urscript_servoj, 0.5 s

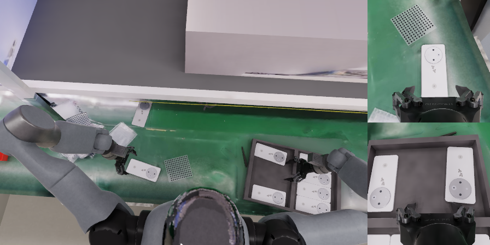R joints -130 -16 40 84 38 15 -42, 303 -459 22, 3 41 -91, 98 -19 -5, 82. L joints 121 45 -24 -113 -39 -7 19, 277 292 62, -8 -30 -95, -96 27 0, 93. Camera 15 35 1279, 38 2 -92, 6 -100 1
servoj([-2.2737, -0.2874, 0.6931, 1.4635, 0.6716, 0.2612, -0.7327]) # right
rq_move(50) # right
servoj([2.1079, 0.7862, -0.4134, -1.9802, -0.6781, -0.1303, 0.3286]) # left
rq_move(22) # left

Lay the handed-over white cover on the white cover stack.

servoj([-2.3356, -0.3423, 0.7541, 1.4021, 0.7719, 0.2535, -0.7167]) # right
rq_move(52) # right
rq_move(20) # left
